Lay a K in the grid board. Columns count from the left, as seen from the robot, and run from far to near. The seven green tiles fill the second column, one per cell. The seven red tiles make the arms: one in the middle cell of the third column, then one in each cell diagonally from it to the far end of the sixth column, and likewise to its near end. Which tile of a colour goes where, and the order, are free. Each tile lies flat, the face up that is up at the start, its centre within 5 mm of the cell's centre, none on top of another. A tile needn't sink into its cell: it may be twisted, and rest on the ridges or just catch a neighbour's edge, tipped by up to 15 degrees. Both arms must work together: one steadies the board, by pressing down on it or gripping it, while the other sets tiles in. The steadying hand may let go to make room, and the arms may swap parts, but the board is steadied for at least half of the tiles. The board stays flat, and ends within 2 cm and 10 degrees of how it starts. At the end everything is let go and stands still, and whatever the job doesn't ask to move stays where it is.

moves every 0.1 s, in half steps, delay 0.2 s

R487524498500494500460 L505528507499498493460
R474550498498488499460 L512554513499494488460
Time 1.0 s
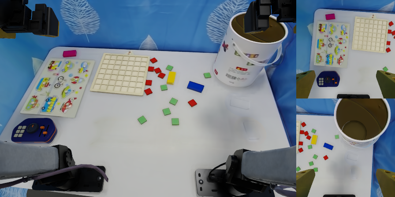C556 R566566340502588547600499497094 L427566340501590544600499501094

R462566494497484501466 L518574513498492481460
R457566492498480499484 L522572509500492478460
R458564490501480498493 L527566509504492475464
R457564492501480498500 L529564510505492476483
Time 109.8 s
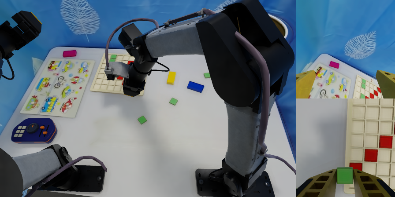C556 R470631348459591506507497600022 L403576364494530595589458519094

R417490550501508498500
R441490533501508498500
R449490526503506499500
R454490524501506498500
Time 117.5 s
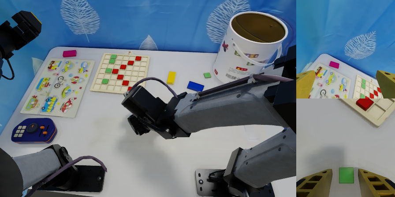C556 R485637322467581548582499558038 L403576364494530595589458519094

R504508497
R503506499
R503506499
R503506499
R503504499
R503504499
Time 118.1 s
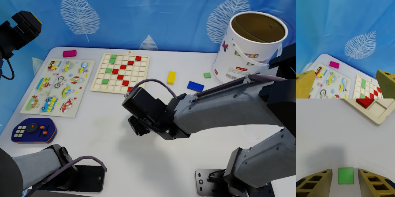C556 R486638321467581548582499558038 L403576364494530595589458519094

hold
hold
hold
hold
hold
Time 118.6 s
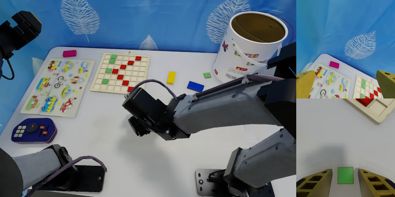C556 R486638321468582548582498558038 L403576364494530595589458519094

R500500500500500500478
R500500500500500500478
R499478502503500508489
R497454501508500515494
R485426508513500522494
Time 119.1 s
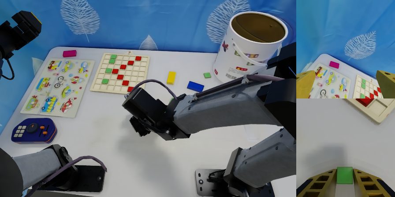C556 R486638321468582548582498558023 L403576364494530595589458519094

R470402519517500529494
R458430539511510519504
R448456559506520510500
R442474574502528505500
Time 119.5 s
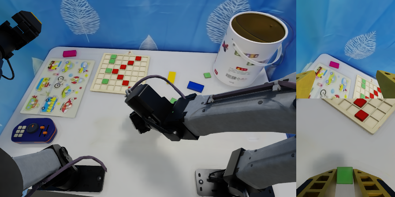C556 R484629323460575553582503557023 L403576364494530595589458519094

R450486578499534502500
R451486580497536501500
R450482585499538502500
R451480587501540503500
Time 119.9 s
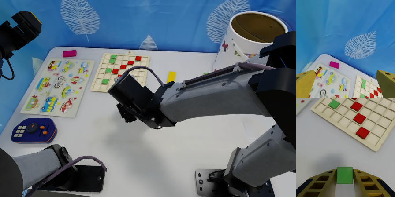C556 R475630332469577556589502546023 L403576364494530595589458519094

R453480588501540503500
R453482588501540503500
R454482591502540505500
R454484591502540505500
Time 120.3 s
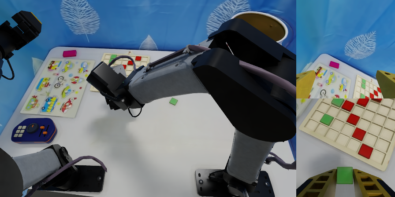C556 R467631343483579558595499530023 L403576364494530595589458519094

R457484590500540504500
R457484590500540504500
R458484588502540505500
R470482568505530507500
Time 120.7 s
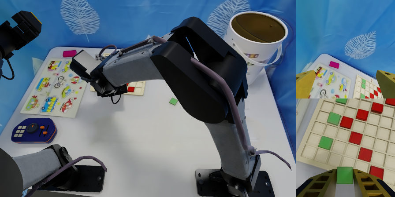C556 R459632355495582558599496513023 L403576364494530595589458519094

R479484554505524507500
R485484548503522504500
R482488554503522504500
R484492555503522504500
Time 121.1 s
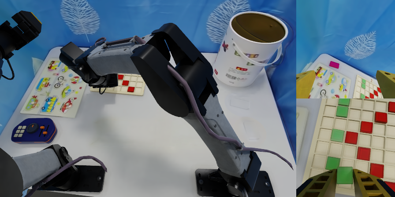C556 R454632362502582557600496501023 L403576364494530595589458519094

R494492544503516504500
R494490538504514504500
R495488536503514504500
R497488532504512502500
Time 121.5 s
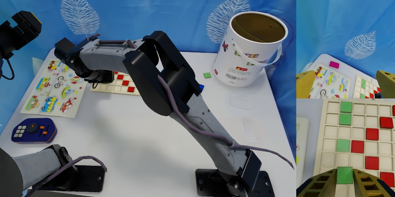C556 R452633366506582556600496494022 L403576364494530595589458519094

R500494531504512502500
R503496529504510502500
R504498527504510502500
R507502521504508502500
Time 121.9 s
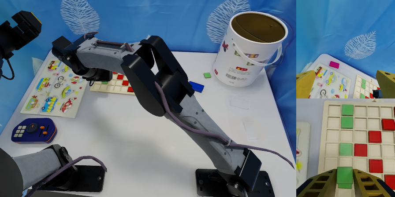C556 R450633368508582556599497491022 L403576364494530595589458519094

R508504520504506502500
R508508520504506502500
R512508517
R515510514
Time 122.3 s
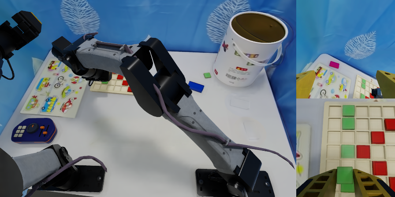C556 R449633369507582557599498489022 L403576364494530595589458519094

R517510515
R517510515
R518510513
R518510513
R514510512
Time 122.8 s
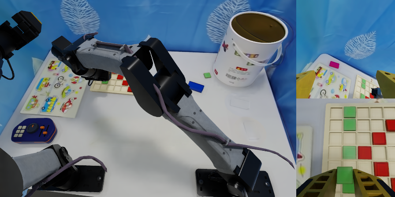C556 R449634369507582557599499489022 L403576364494530595589458519094

R508506506
hold
hold
R498496499
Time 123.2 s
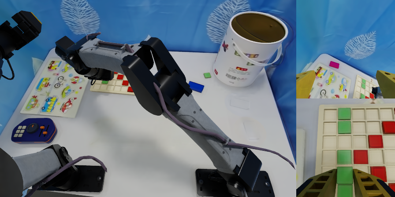C556 R451635371510582557599497487022 L403576364494530595589458519094

R498496499
R498496499
R498496499
hold
hold
hold
R498496499
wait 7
R497496501500498500517
R499496502500498500517
R497468501502498505510
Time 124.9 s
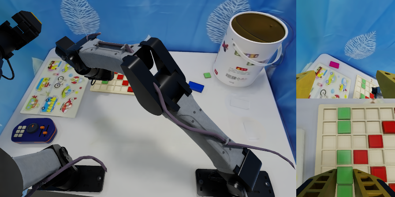C556 R451635371510582557599497487029 L403576364494530595589458519094

R496438503506498510500
R497412501509500513500
R497388501512500517500
R523410489511504514500
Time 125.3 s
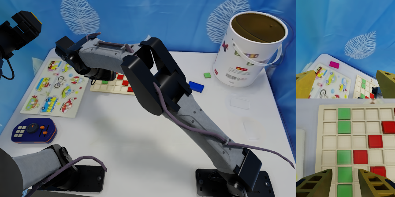C556 R451633371509581558599499487039 L403576364494530595589458519094

R554446473508508506500
R573480465504512502500
R581492465503514499500
R579490468504516500500
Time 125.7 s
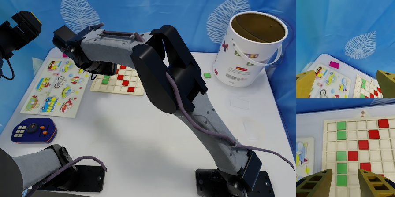C556 R457625367507579560599503485039 L403576364494530595589458519094

R581484472508516502500
R582480474509518505500
R585482473507518504500
R585486473508518502500
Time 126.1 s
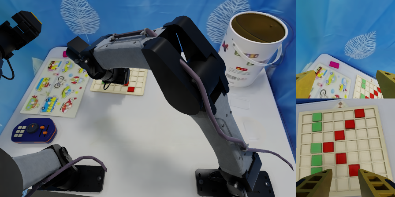C556 R469627360513579560598500478039 L403576364494530595589458519094

R583488473506518501500
R584488471506518501500
R585484473507518504500
R585482473507518504500
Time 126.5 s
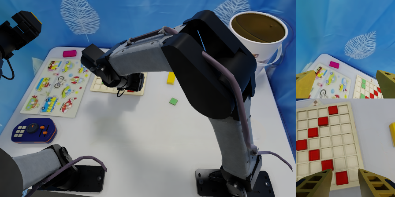C556 R483628354519578559596498471039 L403576364494530595589458519094

R583482473508518502500
R581484472508518502500
R582488470506518501500
R584490471506518501500
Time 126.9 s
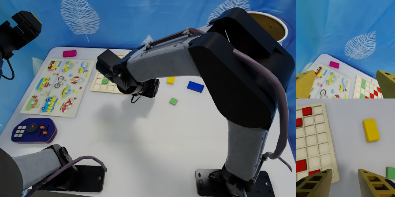C556 R496627348525577558593497464039 L403576364494530595589458519094

R584492471506518501500
R573498474506516501500
R562504480506514501500
R547512486506512501500
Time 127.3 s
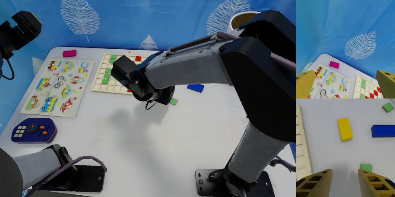C556 R509627343530577557590497456039 L403576364494530595589458519094

R540516487504510500500
R531518491504510500500
R525516495504508500500
R520514496504508500500
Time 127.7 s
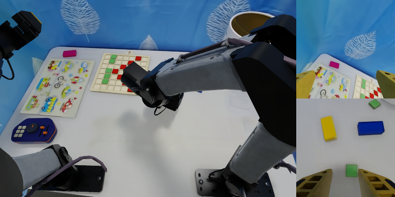C556 R515631340533576556588496453039 L403576364494530595589458519094

R519516498504508500500
R516518499503506499500
R514522498
R515526496
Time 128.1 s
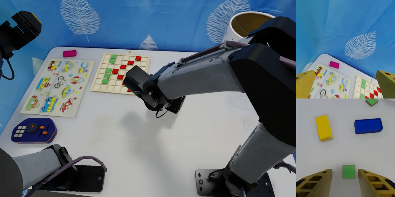C556 R516632340533575557587499450039 L403576364494530595589458519094

R515528496
R515520496
R515514496
R515510496
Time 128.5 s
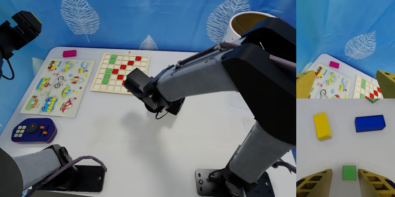C556 R516635340534575557587499450039 L403576364494530595589458519094

R515510496
R513510497
R513510497
R510514498
R507516499
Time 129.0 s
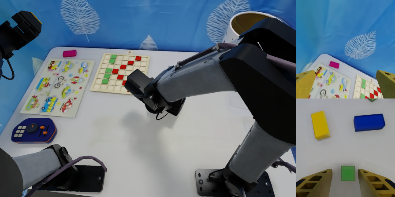C556 R517635340534575557586498450039 L403576364494530595589458519094

R504518500
R503512499
R503506499
hold
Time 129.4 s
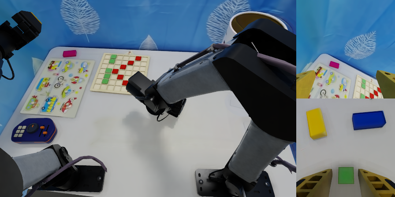C556 R517638340535575556586498449039 L403576364494530595589458519094

hold
hold
R501502498500500500478
R501502498500500500478
R500480500505500507489
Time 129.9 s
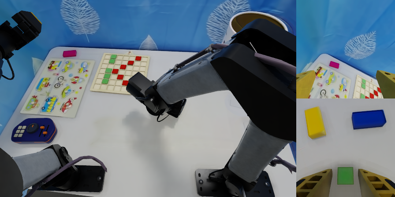C556 R517638340535575556586498449027 L403576364494530595589458519094

R499458502512500513494
R486434511518500522494
R469414525522500527494
R450436537515496519504
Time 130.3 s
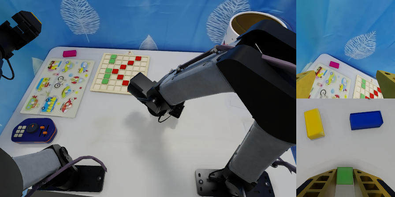C556 R518634340533574559586503449023 L403576364494530595589458519094

R431460548508492511500
R418476555502486505500
R418490552498482499500
R412492550496480498500
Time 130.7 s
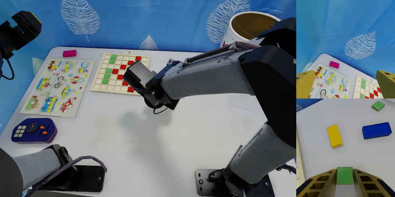C556 R510628346527572564586512450023 L403576364494530595589458519094

R408490550496480500500
R408490550496478500500
R408492545494478499500
R407492543495476497500
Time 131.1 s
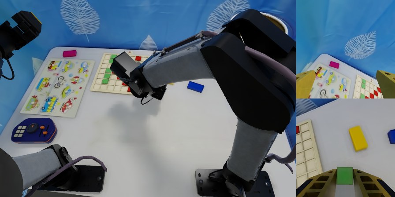C556 R499629355525572565589509455023 L403576364494530595589458519094

R405494542494476499500
R404492539495476497500
R404494539493476496500
R401494540495476497500
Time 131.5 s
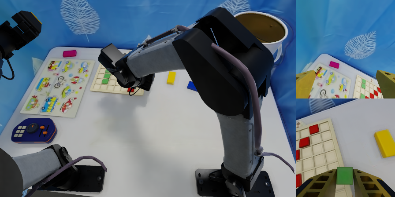C556 R488629364522573565592506461023 L403576364494530595589458519094

R401494540494476499500
R402494538495474497500
R401492537495474497500
R401494535495474497500
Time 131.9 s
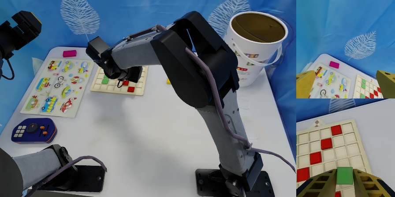C556 R477630372520573565595503468023 L403576364494530595589458519094

R401494535495474497500
R425494520496480500500
R436494512497482501500
R440494508496482500500
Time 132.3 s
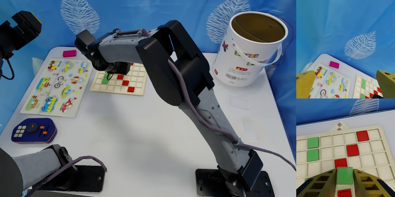C556 R466631380517574565597499475023 L403576364494530595589458519094

R434494511497482501500
R435498510496482500500
R448498501497484501500
R452498498496486503500
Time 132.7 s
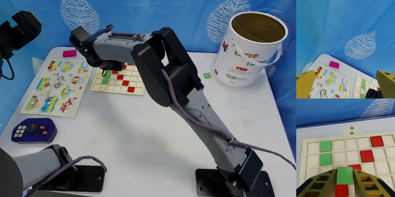C556 R460631384516574565598498479023 L403576364494530595589458519094

R453496499496486503500
R457494496498488504500
R461500494496488503500
R462502492496488503500
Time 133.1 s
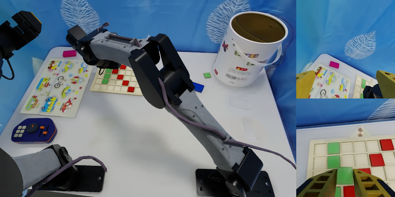C556 R457632386515574566598497481023 L403576364494530595589458519094

R462506490496488503500
R468510488496488503500
R469510486496490503500
R469512486498490504500
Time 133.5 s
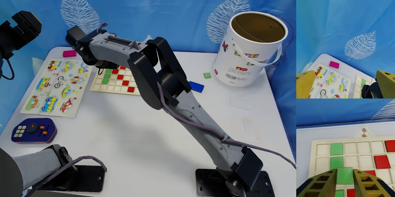C556 R456633386515574565598496482023 L403576364494530595589458519094

R470512485496490503500
R472510484496490503500
R476510481496490500500
R476512481496490500500
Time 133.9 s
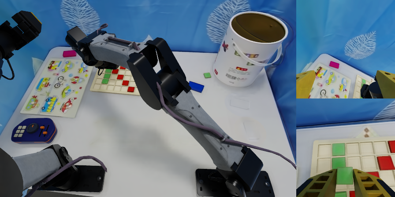C556 R456633387513574566598498482023 L403576364494530595589458519094

R479512480494490499500
R479512480494490499500
R481510484496492500500
R488508489496496500500
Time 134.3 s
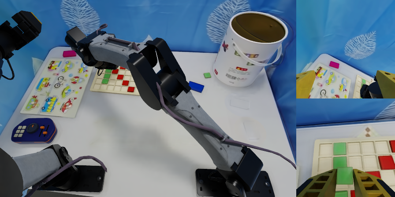C556 R454634386512574566599498484023 L403576364494530595589458519094

R496508496
hold
R497490505
R497488505
